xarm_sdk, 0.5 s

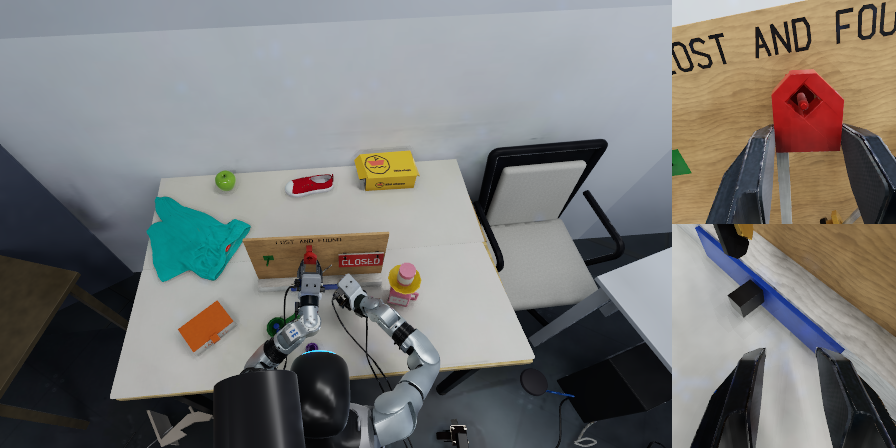R 390 -49 56, 58 58 -58, 71 -71 0, 29. L 411 31 222, 100 -3 1, -3 -99 -14, 36. Camera -82 -23 1177, 55 -2 -84, -5 -100 -1
right.set_servo_cartesian([389.6, -49.2, 55.7, -179.8, -54.6, 44.7])
right.set_gripper_position(311)
left.set_servo_cartesian([411.1, 31.1, 221.8, -86.4, -81.8, -95.2])
left.set_gripper_position(378)

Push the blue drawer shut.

right.set_servo_cartesian([389.7, -49.4, 55.7, -180.1, -54.7, 44.9])
right.set_gripper_position(318)
left.set_servo_cartesian([418.2, 32.0, 215.3, -65.1, -80.8, -116.1])
left.set_gripper_position(263)
